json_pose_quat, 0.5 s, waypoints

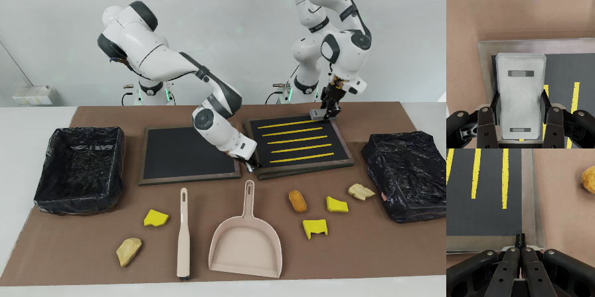R 551 92 54, -5 57 -82, 99 10 1, 1. L 306 402 85, -2 -3 -100, 100 7 -3, 48. Camera 1092 -55 889, -60 1 -80, 2 100 0
{"right": {"position": [0.551, 0.092, 0.054], "rotation": [0.221, -0.638, -0.709, -0.204], "gripper": 0.001}, "left": {"position": [0.306, 0.402, 0.085], "rotation": [0.002, 0.680, 0.733, -0.020], "gripper": 0.048}}

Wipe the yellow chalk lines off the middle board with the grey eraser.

{"right": {"position": [0.556, 0.099, 0.052], "rotation": [0.245, -0.635, -0.699, -0.218], "gripper": 0.000}, "left": {"position": [0.305, 0.388, 0.067], "rotation": [0.016, 0.670, 0.742, -0.013], "gripper": 0.008}}
